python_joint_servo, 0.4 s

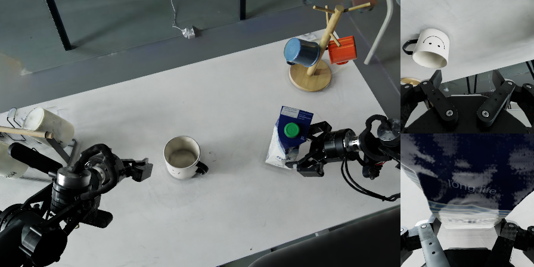R joints 39 -37 19 49 46 3 -37, 410 -270 59, 37 57 -74, 84 -55 -1, 71. L joints -61 28 -13 -82 -93 30 -24, 468 139 158, 51 -32 -80, 53 85 0, 88. Camera 92 70 963, 43 -12 -89, -27 -96 0
right.servo_j([0.682, -0.640, 0.338, 0.859, 0.799, 0.057, -0.648])
right.gripper.move(0.071)
left.servo_j([-1.059, 0.496, -0.234, -1.440, -1.624, 0.526, -0.426])
left.gripper.move(0.088)

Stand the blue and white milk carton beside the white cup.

right.servo_j([0.695, -0.648, 0.341, 0.899, 0.802, 0.023, -0.630])
right.gripper.move(0.030)
left.gripper.move(0.089)
